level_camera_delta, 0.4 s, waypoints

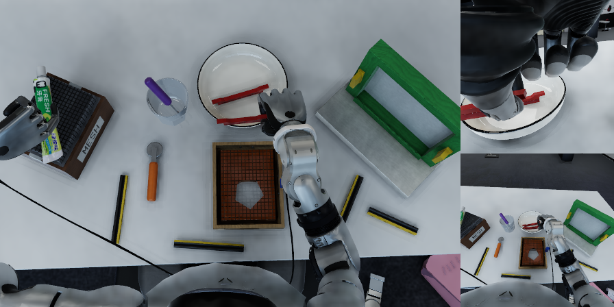R 61 865 295, -37 93 8, 5 10 -99, 7, tips 9 -82 132, 6 -102 132, 13 -74 87, 27 -78 83, 40 -81 75. L -334 778 278, -15 59 80, 98 -3 21, 54, tips -9 62 136, -10 131 133, 5 79 82, 19 82 79, 34 82 75. Camera 947, 0 97 25, 100 0 0

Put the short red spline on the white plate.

R503513538498488514493t500500500 L500500500500500500504t500500500i500500500
